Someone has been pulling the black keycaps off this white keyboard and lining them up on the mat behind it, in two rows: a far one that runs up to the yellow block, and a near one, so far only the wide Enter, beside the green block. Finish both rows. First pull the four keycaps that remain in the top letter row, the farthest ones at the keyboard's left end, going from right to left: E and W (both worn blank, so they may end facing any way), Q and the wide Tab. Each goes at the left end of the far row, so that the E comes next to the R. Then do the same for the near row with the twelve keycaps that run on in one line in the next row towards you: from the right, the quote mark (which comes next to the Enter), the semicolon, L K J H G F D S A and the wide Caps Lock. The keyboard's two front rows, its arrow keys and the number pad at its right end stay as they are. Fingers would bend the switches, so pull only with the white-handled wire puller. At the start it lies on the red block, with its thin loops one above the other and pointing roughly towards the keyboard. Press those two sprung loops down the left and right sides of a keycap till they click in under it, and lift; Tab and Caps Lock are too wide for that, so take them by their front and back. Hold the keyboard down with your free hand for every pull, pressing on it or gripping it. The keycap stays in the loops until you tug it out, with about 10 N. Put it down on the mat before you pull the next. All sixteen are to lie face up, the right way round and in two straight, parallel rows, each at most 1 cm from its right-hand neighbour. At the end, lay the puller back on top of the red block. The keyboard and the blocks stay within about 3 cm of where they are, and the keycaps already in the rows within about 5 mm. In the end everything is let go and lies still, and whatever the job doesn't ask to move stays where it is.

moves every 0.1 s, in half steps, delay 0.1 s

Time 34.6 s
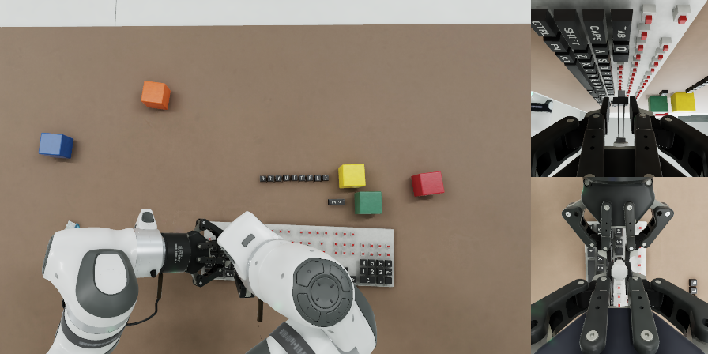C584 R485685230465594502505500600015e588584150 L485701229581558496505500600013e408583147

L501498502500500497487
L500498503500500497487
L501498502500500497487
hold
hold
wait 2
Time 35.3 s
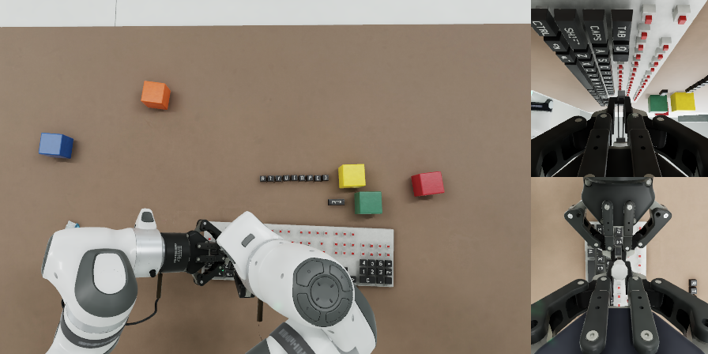C584 R485685230465594502505500600015e588584150 L485700229582558496505500600013e408583147

hold
hold
hold
hold
hold
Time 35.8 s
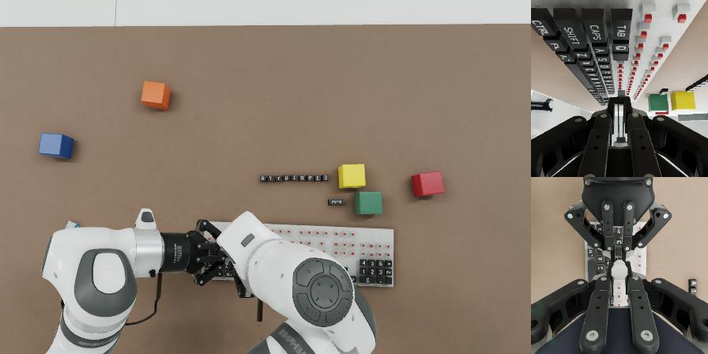C584 R485684230465594502505500600015e588584150 L485700229582557496505500600013e408583147

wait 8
R500482497 L500508503
R500460497 L500514503
R500440500 L500522503
R501422502 L498530501
R498426504 L481534502
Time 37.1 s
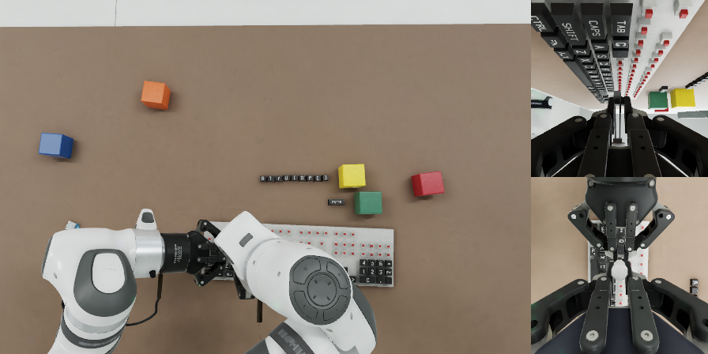C584 R486683229467594499503502600015e588584150 L486699228584555496505500600013e408583147

R495430504504504505490 L464538503501500507490
R493434504505504506490 L450534530499498508490
R493436501505504506490 L442528555499496511490
R499450496503504503490 L452526549498500510490
R507464489 L478522567499500508490
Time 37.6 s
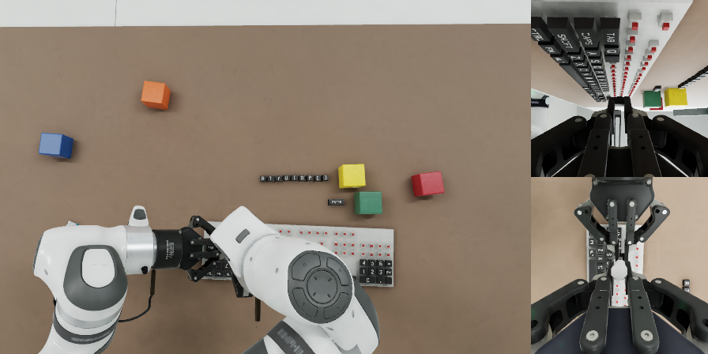C584 R484678231466594501503500600015e588584150 L481699232584555498503499600013e407583149

R509474485 L495524589498498507490
R508484481 L506528611496496508490
R501488489 L507530595495500507490
R496508498 L519538590494500508490
R491528502 L528542588494500508490
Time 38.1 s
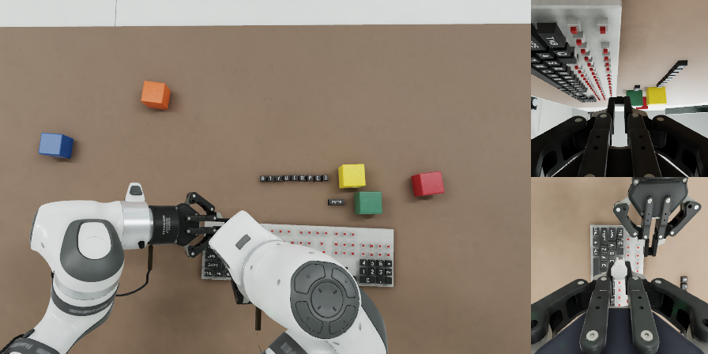C584 R485674229466594501504501600015e589583147 L481699245584554500502497600013e407586157

R487540503 L536542592492498509490
R482536507 L533538576492498509490
R475548510 L543546571494500508490
R470556514 L546552566495500509490
R469562515 L548552562495500509490
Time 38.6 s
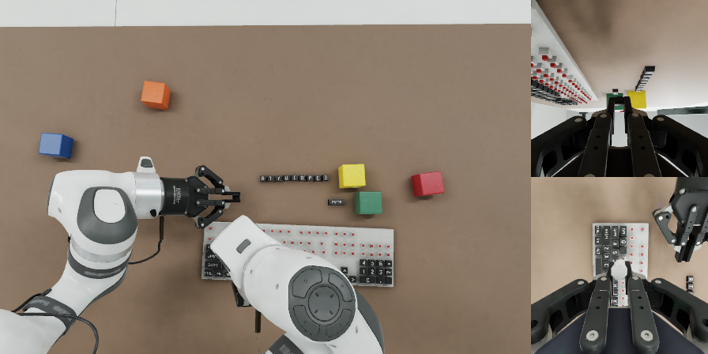C584 R485678228467594500504501600015e589583148 L486703260584554501500497600013e407592171

R470560517 L545550556495500509490
R473550517 L537544542495500509490
R478542518 L529544533495498509490
R481538518 L525542524495498509490
R483536517 L522542518495498509490
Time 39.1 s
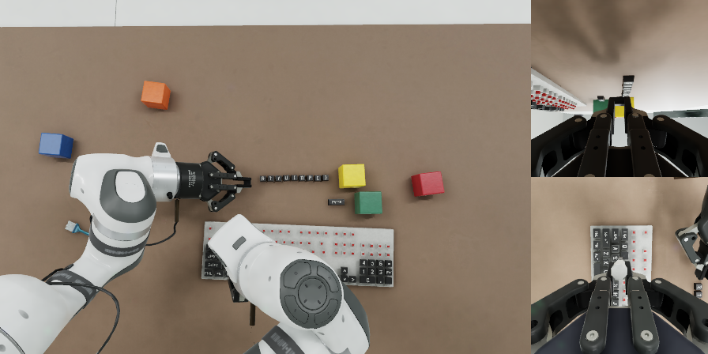C584 R483684228466594499505502600015e587584151 L491708266584554502500497600013e409597179

R484534515 L523538515495498509490
R484534515 L523538515495498509490
R484532515 L521534514495498509490
R484528515 L517530512494498508490
R484524515 L515524509495498507490
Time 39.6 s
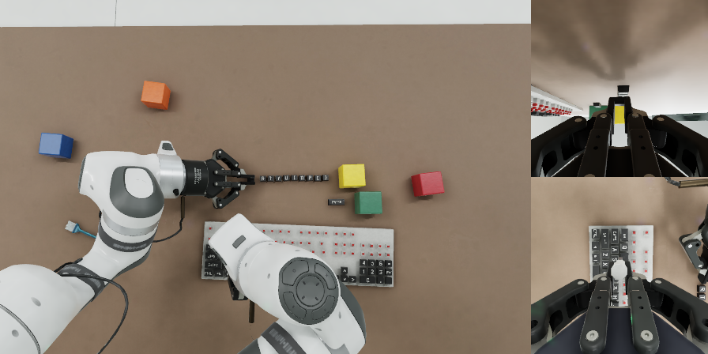C584 R482687228466594499505503600015e586585153 L493712268584555502499498600013e410599182

R487520516 L513522507495500507490
R487518516 L512520506496500508490
R489518514 L512524506496500508490
R490514510 L511530504496500508490
R492506506 L508524504497500505490
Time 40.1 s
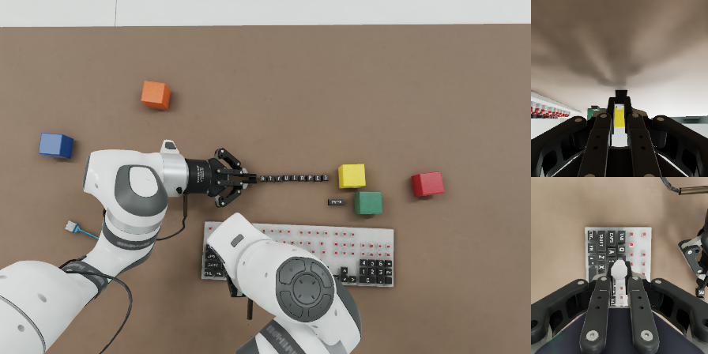C584 R481690229466594501505501600015e585585154 L494714269583556502499499600013e410600183

R495498504 L504518502
R497492503 L501512502
R500492503 L500508500
R500496500 L500506500
R503498497 L500506500
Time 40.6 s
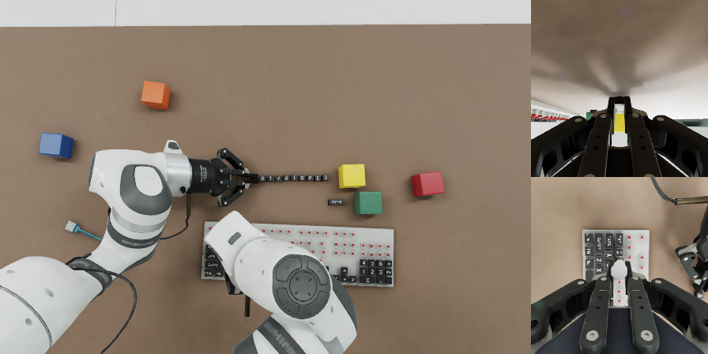C584 R480690230465594501505500600015e585586155 L494715269583556502498499600013e411601184

R503500497 L500506500
R505500496 L501504502
R505500496 L501504502
R503500497
hold
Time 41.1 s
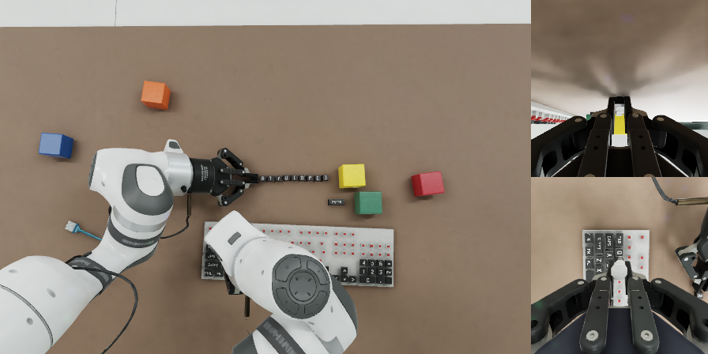C584 R480690230465594501505501600015e585586155 L494716269582557501499500600013e411601184

hold
hold
hold
L499500498500500500515
L499498498500500500515
L499496498500500500515
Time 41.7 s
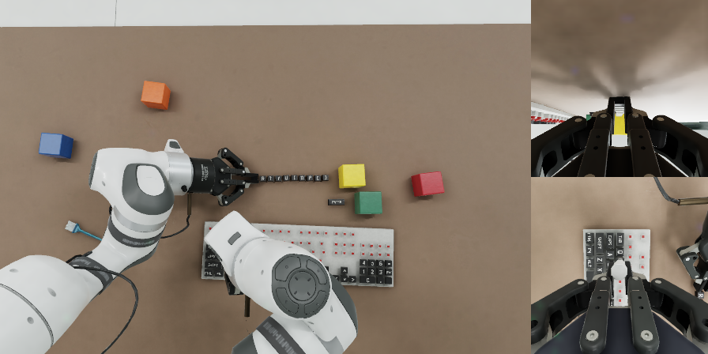C584 R480690230465594501505501600015e585586155 L494716269582557501499500600021e411601184

L499494498500500500507
R503502500 L499482498
R503506500 L499470498
R503510500 L480452485
R503514500 L462436469
